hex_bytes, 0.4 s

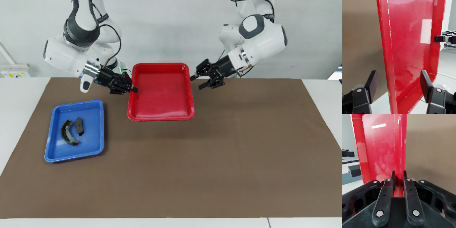R -145 621 581, 79 62 4, -62 79 -2, 15. L 119 573 586, -76 64 0, -64 -76 2, 60. Camera 861, 2 80 59, 100 -2 0

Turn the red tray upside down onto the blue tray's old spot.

7F68037FF7F481C800FFE7FF7F07FE8028077FB4FB
